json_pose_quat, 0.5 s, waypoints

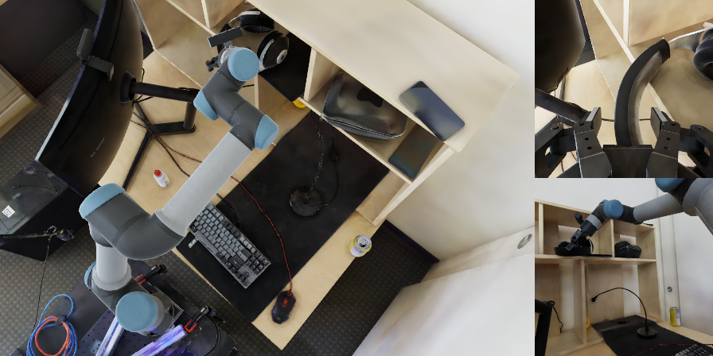R 737 237 516, 30 57 -77, 89 -46 0, 55. Camera 217 -341 1644, 25 20 -95, 62 -78 0
{"arm": {"position": [0.737, 0.237, 0.516], "rotation": [0.177, -0.802, -0.489, -0.293], "gripper": 0.055}}

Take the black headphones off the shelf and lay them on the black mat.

{"arm": {"position": [0.738, 0.240, 0.511], "rotation": [0.179, -0.802, -0.488, -0.293], "gripper": 0.005}}
